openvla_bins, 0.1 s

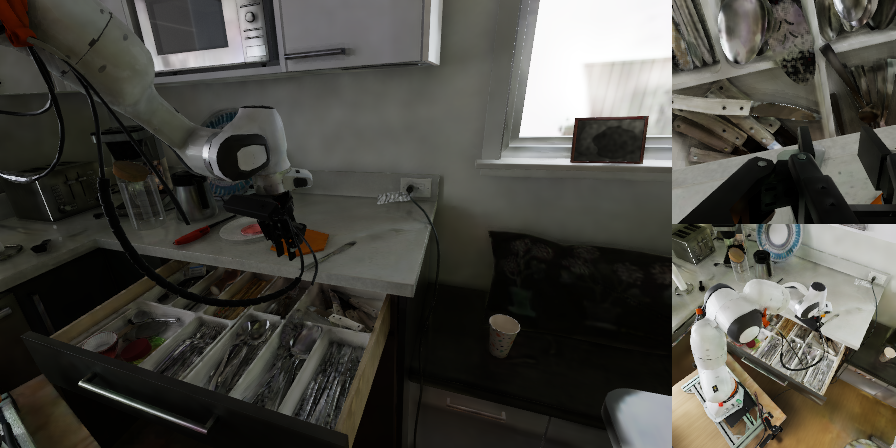R -123 73 810, 9 89 44, -83 -18 53, 34. Camera 448, -6 -92 -38

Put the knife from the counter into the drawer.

137 121 136 127 131 131 105
